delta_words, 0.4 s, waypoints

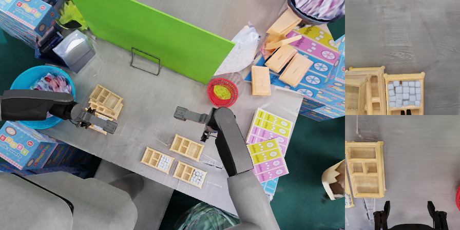R 141 968 109, 0 100 0, 38 0 92, 70. L -349 1019 155, 0 100 1, -38 1 -93, 2. Camera 1071, 0 99 17, 100 0 0

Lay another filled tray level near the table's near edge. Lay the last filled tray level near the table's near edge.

R right 0 tipaway 0 open 1 L up 13 away 1 cw 1 close 2
